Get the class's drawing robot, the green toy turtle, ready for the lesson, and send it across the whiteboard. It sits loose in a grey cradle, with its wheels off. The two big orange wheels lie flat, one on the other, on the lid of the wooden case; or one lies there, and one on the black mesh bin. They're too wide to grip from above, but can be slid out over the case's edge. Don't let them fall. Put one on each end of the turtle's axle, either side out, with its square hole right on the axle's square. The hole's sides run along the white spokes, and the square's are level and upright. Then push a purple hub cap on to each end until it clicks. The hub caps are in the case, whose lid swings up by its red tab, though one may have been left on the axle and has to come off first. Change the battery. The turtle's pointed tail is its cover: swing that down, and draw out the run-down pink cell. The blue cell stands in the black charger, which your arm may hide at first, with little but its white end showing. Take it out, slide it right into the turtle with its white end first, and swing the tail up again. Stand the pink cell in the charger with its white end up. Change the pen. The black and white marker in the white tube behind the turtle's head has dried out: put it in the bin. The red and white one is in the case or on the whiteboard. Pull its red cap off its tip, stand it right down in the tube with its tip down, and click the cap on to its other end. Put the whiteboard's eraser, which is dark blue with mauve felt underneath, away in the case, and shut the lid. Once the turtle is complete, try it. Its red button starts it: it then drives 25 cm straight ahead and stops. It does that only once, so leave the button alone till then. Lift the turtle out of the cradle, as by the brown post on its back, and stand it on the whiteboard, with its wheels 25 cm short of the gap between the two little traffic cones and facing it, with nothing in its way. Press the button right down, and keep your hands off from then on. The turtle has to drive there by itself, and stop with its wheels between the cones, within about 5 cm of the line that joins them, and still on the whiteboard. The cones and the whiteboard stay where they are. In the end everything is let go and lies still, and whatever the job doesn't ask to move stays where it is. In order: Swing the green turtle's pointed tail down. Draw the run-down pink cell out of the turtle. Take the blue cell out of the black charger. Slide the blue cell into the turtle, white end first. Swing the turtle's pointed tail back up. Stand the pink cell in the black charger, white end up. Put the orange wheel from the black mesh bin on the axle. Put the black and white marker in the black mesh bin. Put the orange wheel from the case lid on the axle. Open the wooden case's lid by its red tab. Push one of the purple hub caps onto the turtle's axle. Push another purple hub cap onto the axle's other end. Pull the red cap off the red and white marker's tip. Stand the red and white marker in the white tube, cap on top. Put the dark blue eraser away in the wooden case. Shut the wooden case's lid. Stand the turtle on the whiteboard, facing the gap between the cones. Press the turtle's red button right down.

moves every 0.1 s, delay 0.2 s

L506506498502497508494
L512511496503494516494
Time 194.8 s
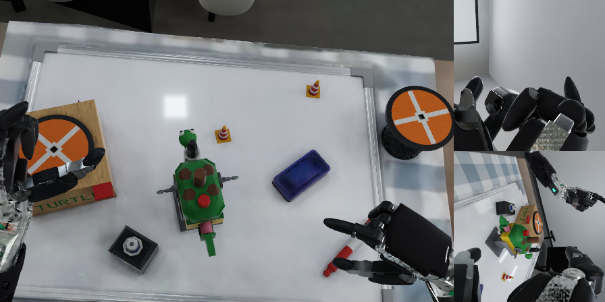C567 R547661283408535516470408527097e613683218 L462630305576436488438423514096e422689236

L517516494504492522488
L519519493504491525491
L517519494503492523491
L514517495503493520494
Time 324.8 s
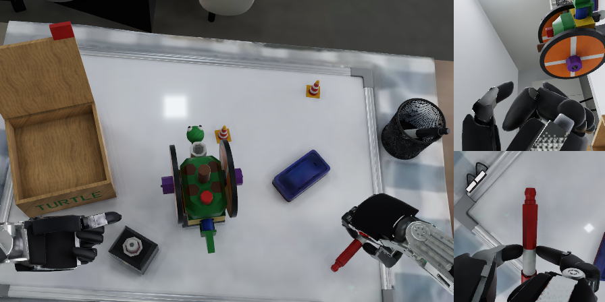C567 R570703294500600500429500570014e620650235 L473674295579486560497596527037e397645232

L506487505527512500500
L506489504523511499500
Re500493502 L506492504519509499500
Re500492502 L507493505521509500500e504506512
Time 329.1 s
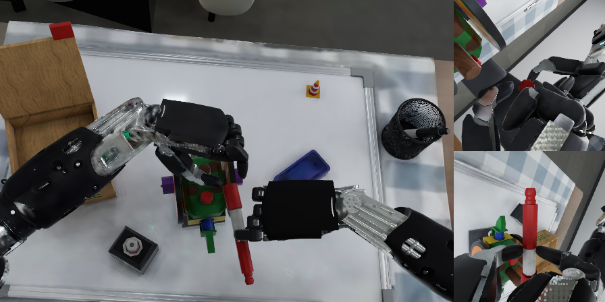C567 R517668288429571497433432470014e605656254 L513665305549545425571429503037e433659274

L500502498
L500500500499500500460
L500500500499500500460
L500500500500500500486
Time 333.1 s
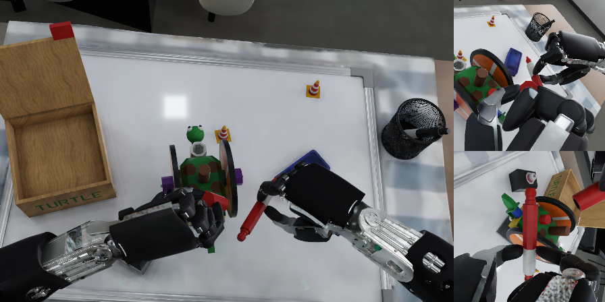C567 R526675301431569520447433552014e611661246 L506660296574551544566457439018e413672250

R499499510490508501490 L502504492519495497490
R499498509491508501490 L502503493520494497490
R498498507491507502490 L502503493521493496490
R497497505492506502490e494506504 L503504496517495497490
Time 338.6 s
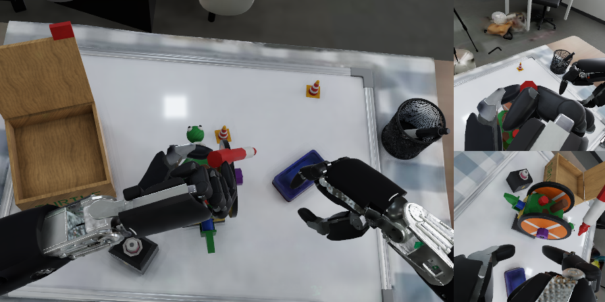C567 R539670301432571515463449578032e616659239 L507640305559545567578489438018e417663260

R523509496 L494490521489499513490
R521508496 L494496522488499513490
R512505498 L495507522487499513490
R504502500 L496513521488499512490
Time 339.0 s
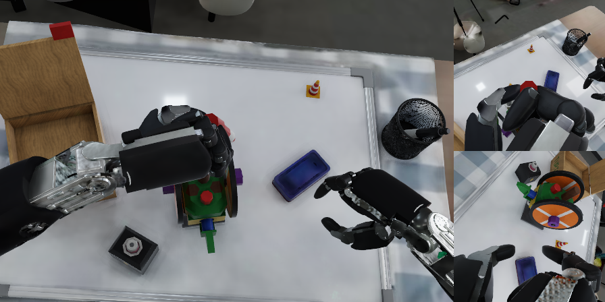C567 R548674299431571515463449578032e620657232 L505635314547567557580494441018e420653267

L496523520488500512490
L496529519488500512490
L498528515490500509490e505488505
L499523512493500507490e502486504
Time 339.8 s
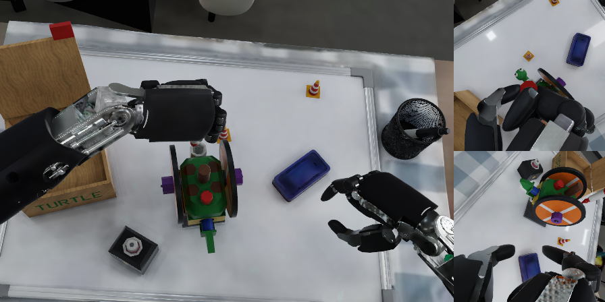C567 R550675298432571515464449578032e621657231 L502651327524590536582502442018e425646273

hold
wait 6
L501505500502500501490
L502510500504500501490
L501513499
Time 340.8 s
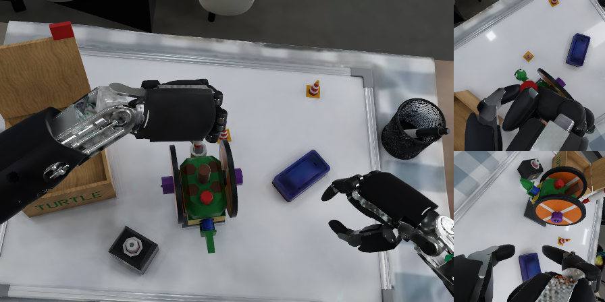C567 R550675298432572515464449578032e621657230 L502651327523590537582502442018e425646273

L500513499e496495498
L500512500e497493498
L498510501
L499511500
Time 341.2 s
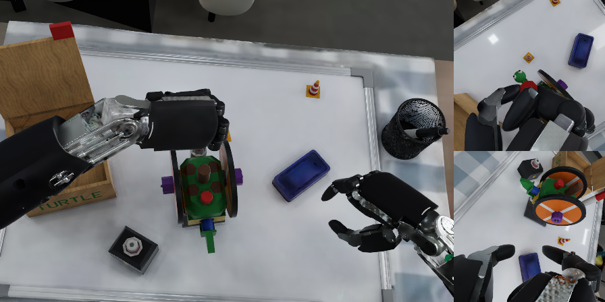C567 R550675298432572515464449578032e621657230 L503656326523589539582504442018e424646272

L499513500
L500513499
L500513499
L500508499
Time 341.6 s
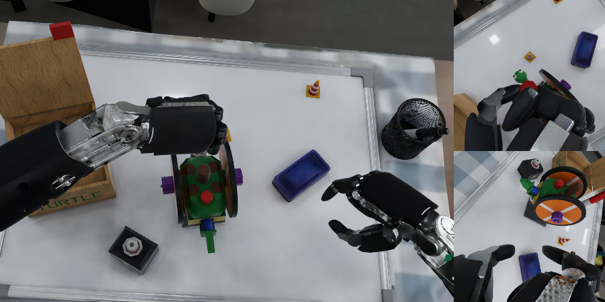C567 R550675298432572515464449578032e621657230 L502660327523589539582504443018e424647272

L500503500
hold
hold
L499509500
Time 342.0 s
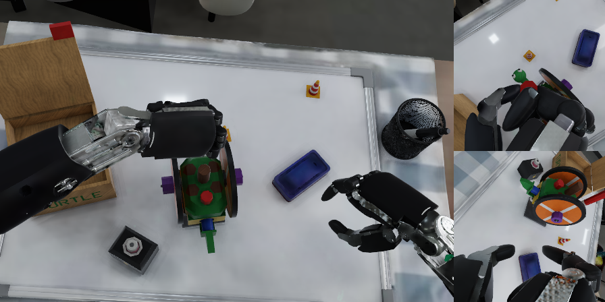C567 R550675298432572515464449578032e621657230 L503663327523589539582504442018e424648272

L499517500
L499522500
L500521500
L500518499
L500515499
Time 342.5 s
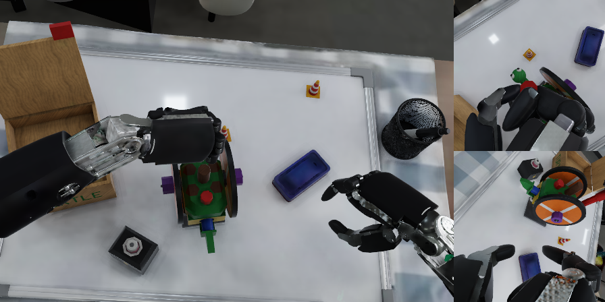C567 R550675298432572515464449578032e621657230 L503669327523589539582504442018e424650271

L499508500
L499503500
L499501500499500500522
L499501500499500500522
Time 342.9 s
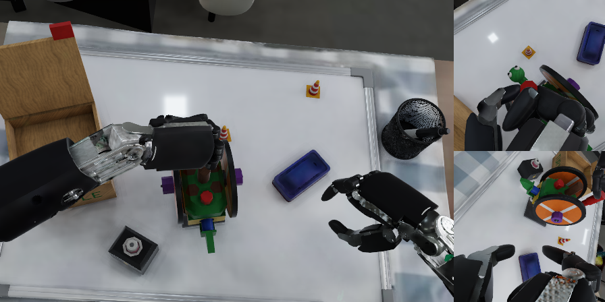C567 R550675298432572515464449578033e621657230 L503673327523589539582504442018e424652271

L500501500500500500513
L500500500500500500505
hold
hold
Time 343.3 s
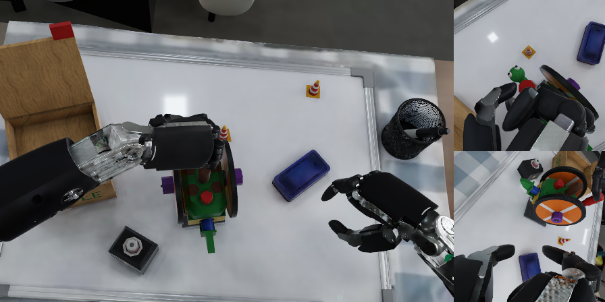C567 R550675298432572515464449578033e621657230 L502674327523589539582504442030e424652271

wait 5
R502511511498499494512 L498487498
R503521522496498488512 L497473495
R501522525496497488516 L492476490502496493500
R501520524497497489512 L488488486502493487500
R502520523497498488515 L483502483501492485500
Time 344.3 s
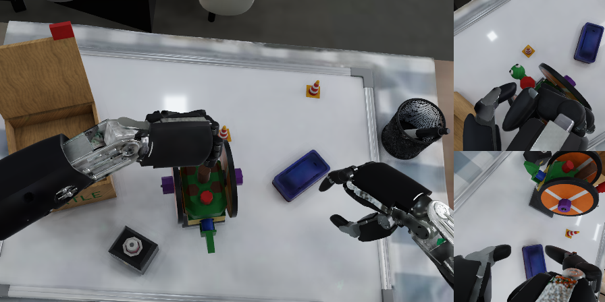C567 R552681304440579511457457580043e618658236 L502667325525589539582502443030e422650269

R501520523496498488512 L483506483502492483500
R501520523496497489515 L482509482501492483500
R501520523496497489511 L483510482500491484500
R501521524496498488509 L483509482500491483500
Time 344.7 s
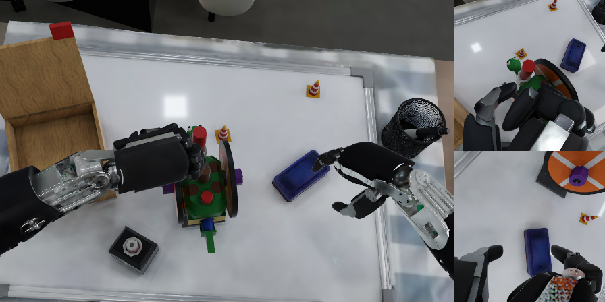C567 R554690314455589503448471581060e612659246 L496666319541579545586482453030e413652260

R501521524497498488506 L483509481501492483500
R501521524497497488500 L483510481501491483500
R501521524496497488500 L483509482501491483500
R501519522496498489500 L484509481501492483500
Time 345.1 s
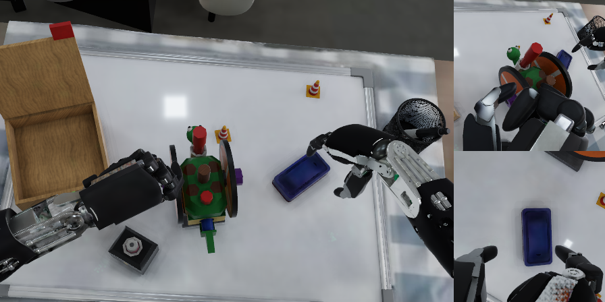C567 R555699324471596496442486580069e602660255 L489669312554566552584460464030e405655249

R501517520497498490500e468494519 L484509481501491483500
R499509511498498494500e481493512 L484509481500491483500
R498500503 L484509481500492483500e498517470
R499499500 L484509482501491482500e500520468
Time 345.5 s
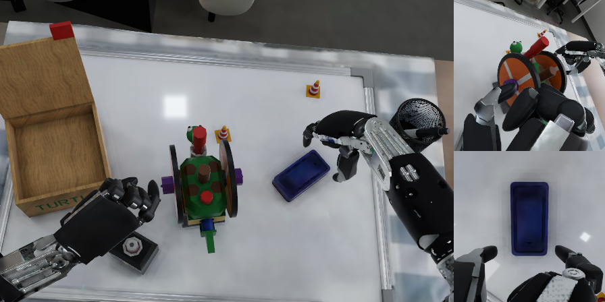C567 R557707332485598489439500579069e591659264 L482671304562549561575439473030e402658238

L484509481501490481500
L486507483500492484500
L488506486500494487500
L494504493500496493500e505513483
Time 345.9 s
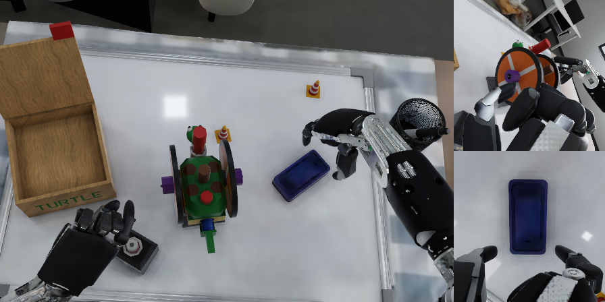C567 R557707332486598489438500579069e590658264 L475674297565532569559422481031e401665226

L498502498e504509491
hold
hold
hold
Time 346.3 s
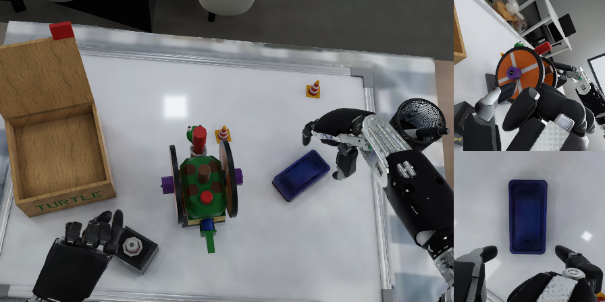C567 R557707333487598489438500579069e589658264 L473675295564526572553417484031e402669220

hold
R499509500
R499518499
R501520498
R502516499
R502509500
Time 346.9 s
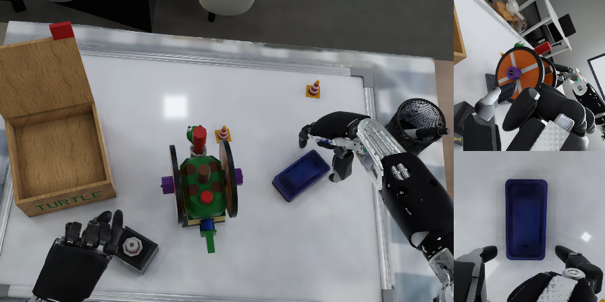C567 R556711332486598489438500578069e588660265 L473675295564526572553417484031e402669220

R502504500
R501502500500501500460
R501502500500501500460
R501501500500500500460
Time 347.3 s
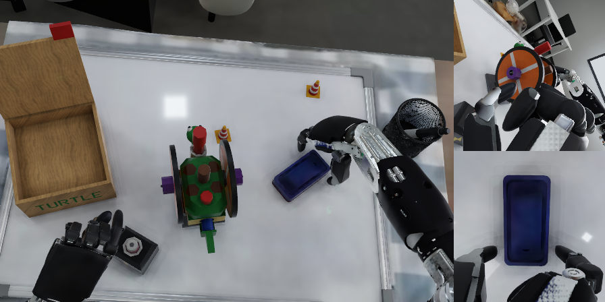C567 R556714332486598489438500578060e587661265 L473675295564526572553417483031e402669220

R501501500500500500460
R501501500500500500460
R501501500500501500460
R501488500
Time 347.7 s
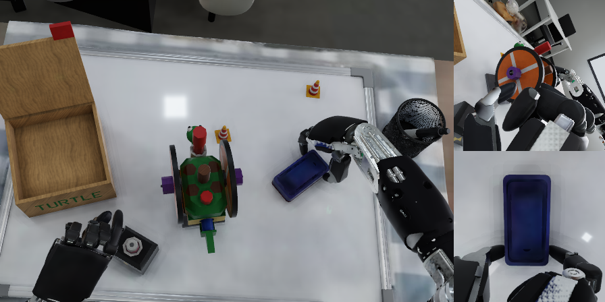C567 R556714332486598489438500578049e588661265 L473675295564526572553417483031e402669220

R501475500
R502471501
R501476501
R501486501
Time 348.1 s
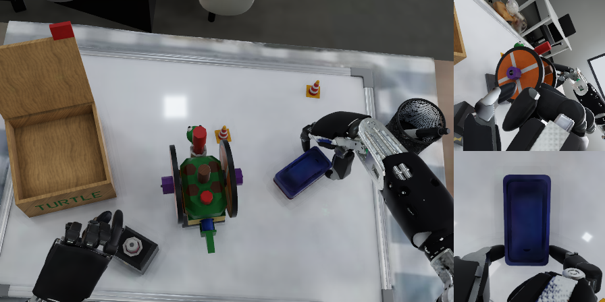C567 R556708332486598489438500579049e589659264 L473675295564526572553417483031e402669220

R501495501e502493501
Re501494501
R503500501
R503500501
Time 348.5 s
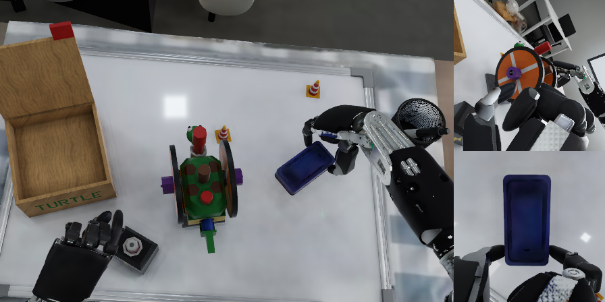C567 R555703332485598489438500578049e591656264 L473675295564526572553417483031e402669220

R503500501
R503500501
R502500501
hold
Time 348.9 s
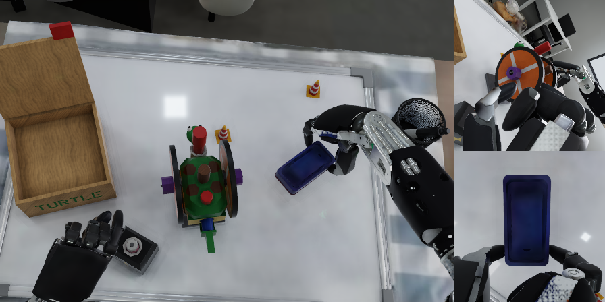C567 R556703332486598489438500578049e591655264 L473675295564526572553417483031e402669220

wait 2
L507499498495509500507
L513497496491517500507
L514494495491521503511
L515494495490522504509
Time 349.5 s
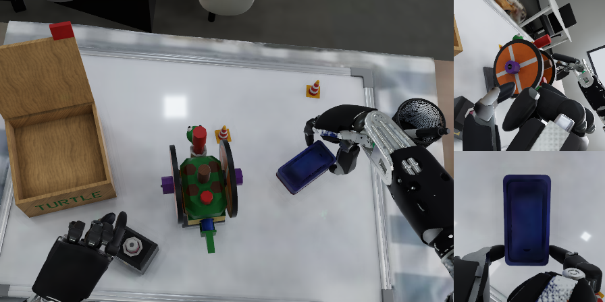C567 R556703332486598489438500579049e591655264 L474676294568529567552416484033e402668220

L514493496492521507510
L514494497494520509508
Re500493501 L513495497496518511510
Re500492501 L513495497497518512508
